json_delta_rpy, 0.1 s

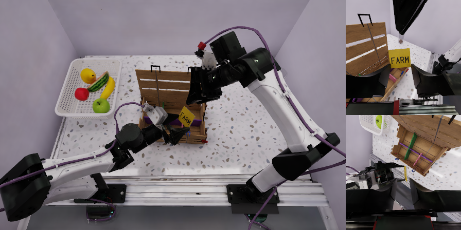R 254 -57 302, 25 57 -78, 36 -81 -47, 39. L 214 -14 218, 55 -83 5, -83 -54 15, 63. Camera -118 14 850, 50 0 -87, 0 -100 0

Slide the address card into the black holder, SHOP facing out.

{"right": {"position": {"x": -0.2, "y": -0.2, "z": 0.7}, "grip": 0.46}, "left": {"rotation": {"roll": 0.1, "pitch": -0.1, "yaw": 0.2}, "grip": 0.58}}
